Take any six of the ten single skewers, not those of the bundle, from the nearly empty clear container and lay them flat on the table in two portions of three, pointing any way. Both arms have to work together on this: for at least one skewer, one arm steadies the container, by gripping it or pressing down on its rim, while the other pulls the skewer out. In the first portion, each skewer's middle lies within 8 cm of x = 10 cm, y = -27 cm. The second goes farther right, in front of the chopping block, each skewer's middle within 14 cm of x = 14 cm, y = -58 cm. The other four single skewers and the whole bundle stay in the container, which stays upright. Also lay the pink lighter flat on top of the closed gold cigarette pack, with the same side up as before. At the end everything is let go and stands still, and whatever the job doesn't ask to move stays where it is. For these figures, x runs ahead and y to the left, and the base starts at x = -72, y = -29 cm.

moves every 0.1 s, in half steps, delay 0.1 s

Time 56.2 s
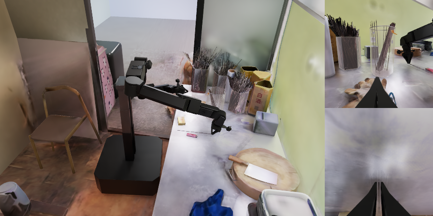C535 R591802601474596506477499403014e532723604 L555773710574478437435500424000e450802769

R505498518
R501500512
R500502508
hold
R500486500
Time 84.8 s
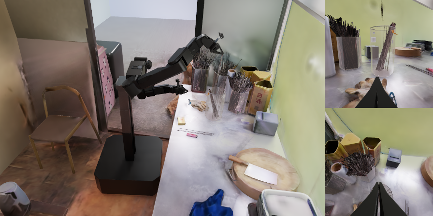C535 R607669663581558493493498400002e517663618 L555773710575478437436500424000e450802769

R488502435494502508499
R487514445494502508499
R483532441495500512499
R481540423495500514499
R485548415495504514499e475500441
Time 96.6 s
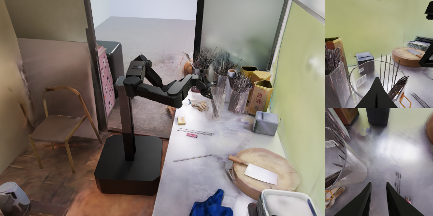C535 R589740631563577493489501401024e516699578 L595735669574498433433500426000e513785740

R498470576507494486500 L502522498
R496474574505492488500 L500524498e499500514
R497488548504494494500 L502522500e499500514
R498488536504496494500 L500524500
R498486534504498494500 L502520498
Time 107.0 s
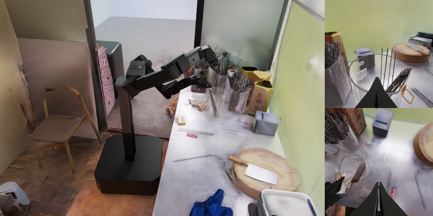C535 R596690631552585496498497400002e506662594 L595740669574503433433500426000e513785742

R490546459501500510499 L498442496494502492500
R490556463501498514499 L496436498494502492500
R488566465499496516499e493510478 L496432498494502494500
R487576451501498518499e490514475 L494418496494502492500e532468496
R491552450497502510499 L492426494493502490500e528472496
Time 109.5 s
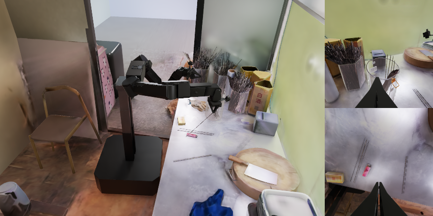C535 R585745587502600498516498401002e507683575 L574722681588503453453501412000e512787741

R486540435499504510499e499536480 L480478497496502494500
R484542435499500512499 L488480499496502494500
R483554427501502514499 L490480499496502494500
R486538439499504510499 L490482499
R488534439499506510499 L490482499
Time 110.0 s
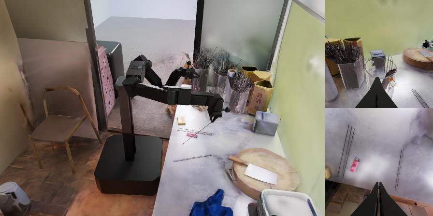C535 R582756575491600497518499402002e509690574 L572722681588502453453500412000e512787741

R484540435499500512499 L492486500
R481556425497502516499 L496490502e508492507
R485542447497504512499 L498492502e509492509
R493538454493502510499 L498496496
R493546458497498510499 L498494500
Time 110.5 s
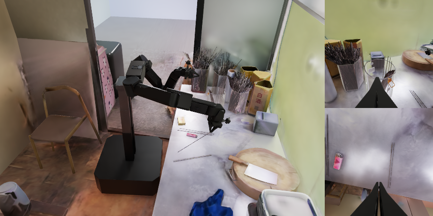C535 R578765561481598497519500402002e513697576 L571721681588500453453499412000e512786741

R489564447495500512499
R487574457497504508499
R492574466494506504499
R495576484
R498554496e502548496
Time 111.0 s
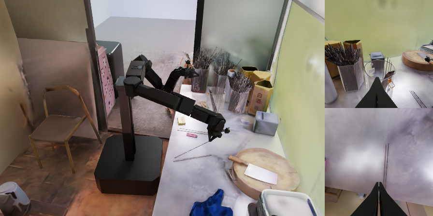C535 R577780554475597495520500402001e520708581 L571720681588500453453500412000e512786742

R498554498e500550494
R504560504508502496499
R497578490
R496558494
R502548496e518560537
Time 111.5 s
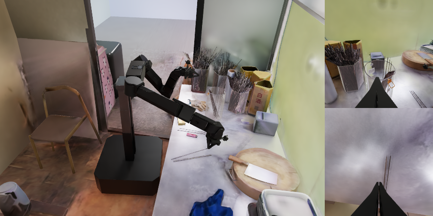C535 R576796553473596494521500402001e523721584 L571720681588500453453500412000e512786742

R502522494
R505512490498508496500
R496516492e493514488
R496522492e496518492 Le518502501
R496524500e498522496
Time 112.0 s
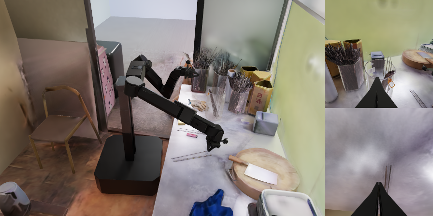C535 R577800553474596494520499402001e525729590 L571719681588500453453500412000e513785742

R496526494e498522498 L500516498e500514502
R496512492 L502528500
R496512496500500502525 L502520500e494514498
R496510496500500502525 L502518500
R498506496500500502519 L502516500
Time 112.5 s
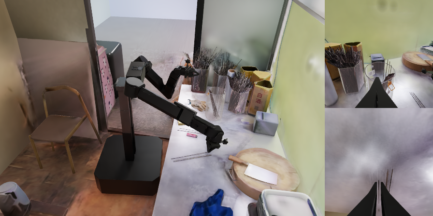C535 R577801553475597495520500402014e525731590 L571718681588498453453500412000e516785742

R500508498 L502514500
R498512500 L502508500e490506499
R498508498 L502510500
L502508498
R500488498 L502508500
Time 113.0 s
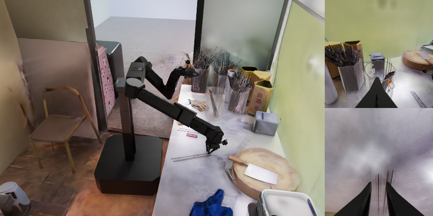C535 R576803553474596495520500402024e525732589 L571719681588499453453501412000e516786742

R500472500 L502508500
R498468498 L502508500
R492464493 L502504500
R489480487 L502506500
R490486493 L502506502e490498505
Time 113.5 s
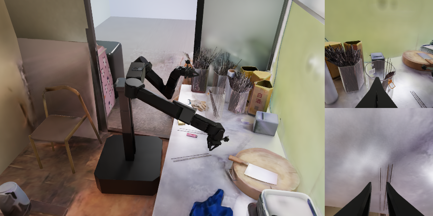C535 R578796554476597496519501402024e523725584 L571719681588499453453501412000e516786743

R489488491 L502506502e490498505
R489482487 L502506500
R491480485 L502504498
R489482485 L500504500
R491492487
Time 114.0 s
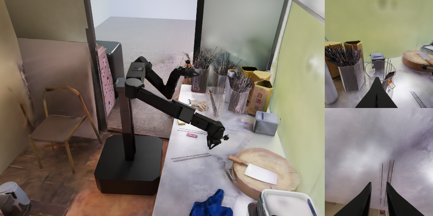C535 R578794555475597496520501402024e521722582 L571719681588499453453500412000e516786743

R491496487
R489500485
R491500485
R489500485
R489500485
R491500489
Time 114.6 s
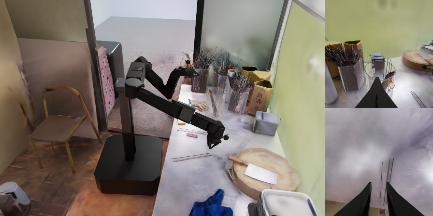C535 R577793554474597496520501402024e521721582 L571719681588499453453500412000e516786743

R498498494
hold
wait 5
R493496514500504494500
R488488527499508486500
R467476548501506482509
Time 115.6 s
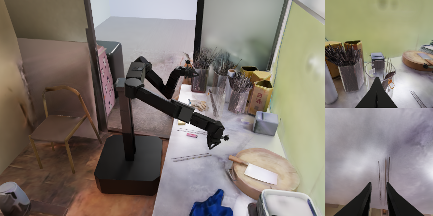C535 R577792554478597494515498401024e518718578 L571719681588499453453500412000e516786743

R456478563501512478509
R462490562503504486506e430474438
R460486570503502484507e433486446
R468476574504512474507
R465484560503504484500
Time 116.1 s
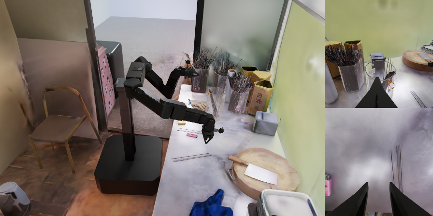C535 R571786563495600493500493400036e501707562 L571719681588499453453500412000e516786743

R472476562503504482507
R474474562500514474506
R469478556503506480500
R466490560503504482500
R466500562501514476500
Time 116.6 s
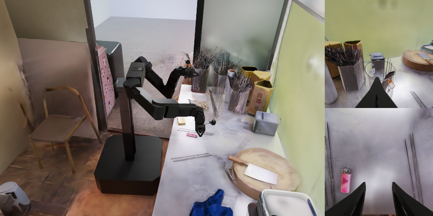C535 R564781575513599491487493401043e491704556 L571719681588499453453500412000e516786743

R464502562503506484500e479524483
R460512569503504486500e489532489
R462524564501512480500
R456524567503508486500
R460520565503504488500
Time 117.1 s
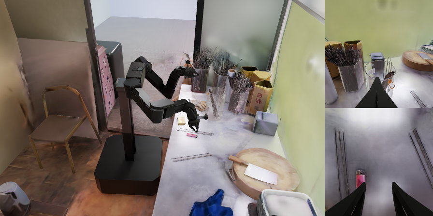C535 R558781586532594485473494404043e489709553 L571719681588499453453500412000e516786743

R469516556503506486500
R471518556503504490500
R477516553504502494500
R485512547504500494500
R490510533
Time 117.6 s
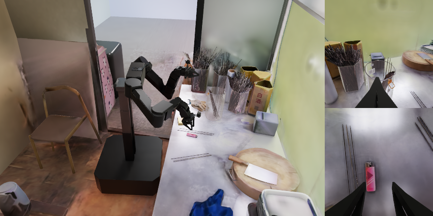C535 R553783595542589481464497407043e490717553 L571719681588499453453500412000e516786743

R488512527502498500500
R491508523502502496500
R488512531
R486514531504500500500
R490510527502502496500
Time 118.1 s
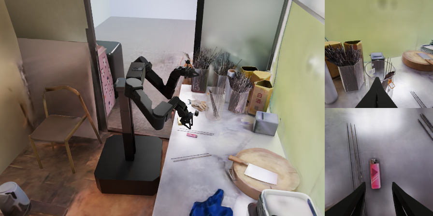C535 R551784598545587480462498408043e492722554 L571719681588499453453500412000e516786743

R488514531
R491512525
R495506514
R497506510
R497506510
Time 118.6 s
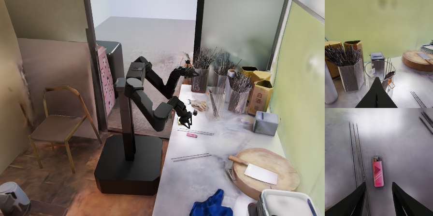C535 R550784601546586479461499408043e493726555 L571719681588499453453500412000e516786743

R497506510
R497506510
R498506508
R498504506
hold
hold
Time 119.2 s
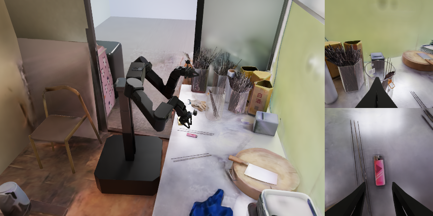C535 R549785602546587480462500408043e493727555 L571719681588499453453500412000e516786743

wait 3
R504514498500498500500
R506524496500496500500
R511548485498494500500
R519562475498492500500
R510568467496496502500
R507560457494502500500
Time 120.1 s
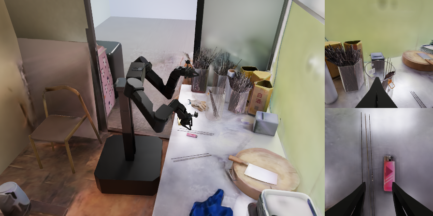C535 R552793605548587488471503404043e493729555 L571719681588499453453500412000e516786743

R504548466494504502500
R500542470494506502500
R503528478496504498500
R501522482
R501512484
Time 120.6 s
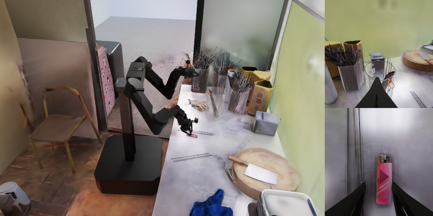C535 R552803602548587487471501404043e492733555 L571719681588499453453500412000e516786743

R503504484
R505500484496504498460
R505500486496502498460
R505500488498502498471
R505500488498502498477
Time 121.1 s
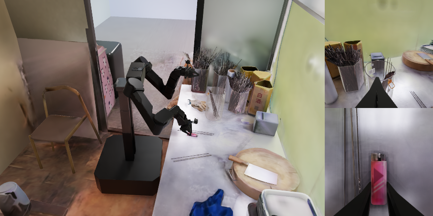C535 R552804602548587486471501404024e492734555 L571719681588499453453500412000e516786743

R503502488498502500477
R502502492498502500477
R502500494
hold
hold
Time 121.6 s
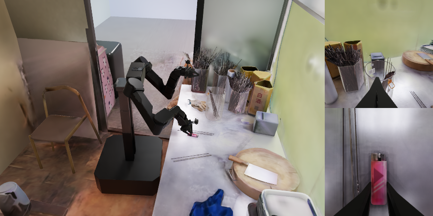C535 R553804601548587486470500405024e492734555 L571719681588499453453500412000e516786743

hold
R500486498
R500470498
R500444500
R500422502
R498432502
R494452502
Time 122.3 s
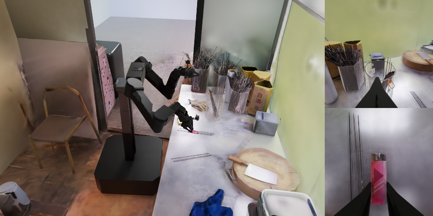C535 R554793600548586485469500405024e492728555 L571719681588499453453500412000e516786743

R490482501
R492494500
R492502500
R492502498
R492502500
R492502498
R494502500
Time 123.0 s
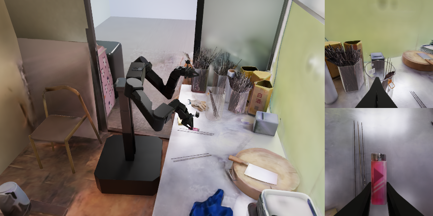C535 R553789600548586485470500405024e492725554 L571719681588499453453500412000e516786743

hold
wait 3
R498502506500492500490
R495502512500484500490
R491502521498474500490
R490500527498466498490
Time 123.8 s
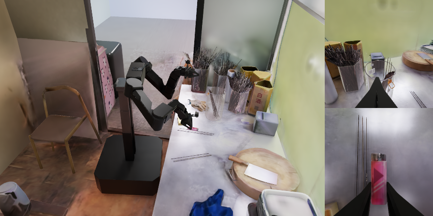C535 R552789603548587490478501402024e491723554 L571719681588499453453500412000e516786743

R488502529498462498490
R486502527498464500490
R486504527498464500490
R490502531500462498490
R488504527498464500490
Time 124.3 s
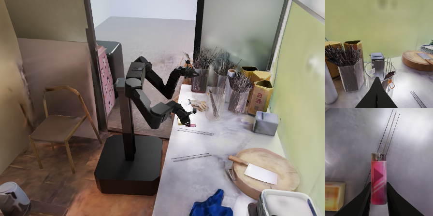C535 R549789612549587507512501401024e488718552 L571719681588499453453500412000e516786743

R489502523498464498490
R492502527498464498490e488504493
R491504521498466498490e490508495
R496504526500466498490
R495506520498466498490
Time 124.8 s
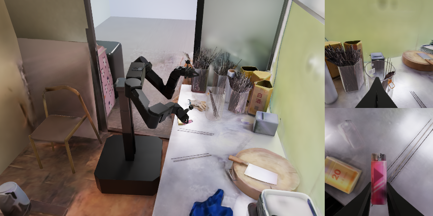C535 R544788621544587524547501412024e485716551 L571719681588499453453500412000e516786743

R497508520498466498490
R495508520498468500490
R501504520498466498490
R501504524498464496490
R502506526496466496490
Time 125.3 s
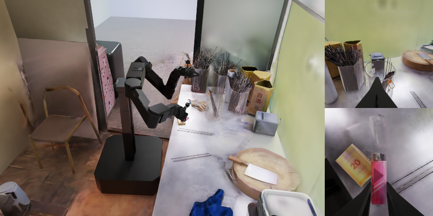C535 R540790628533587538573502432024e485716551 L571719681588499453453500412000e516786743

R500506534498464498490
R500504538498460498490e529512514
R504506532498462496490e529514514
R508502536502464496490
R500508536500462498490
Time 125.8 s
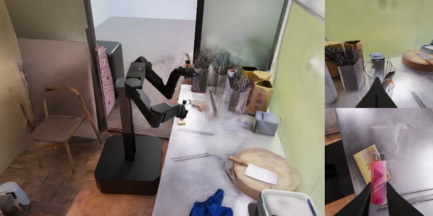C535 R537789635519587546592501460024e490716553 L571719681588499453453500412000e516786743

R502508536498464496490
R502508534498466496490
R504518526498476498490
R509524517498486498490
R508534508498494498490
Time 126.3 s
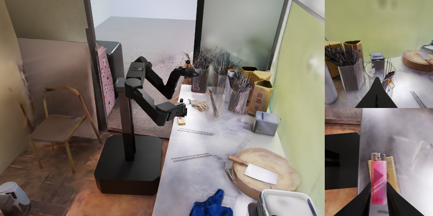C535 R534791642506586550599501486024e497717557 L571719681588499453453500412000e516786743

R506540506
R500540506
R500534506
R504520506
R502514506e506518504
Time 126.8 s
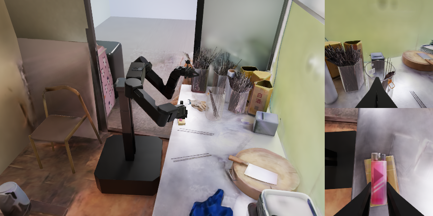C535 R535796642507587550599500487024e499719559 L571719681588499453453500412000e516786743

R502510506e506516504
R504508508
R508504506500498498517
R508504506500498498517
R506504506500498500516
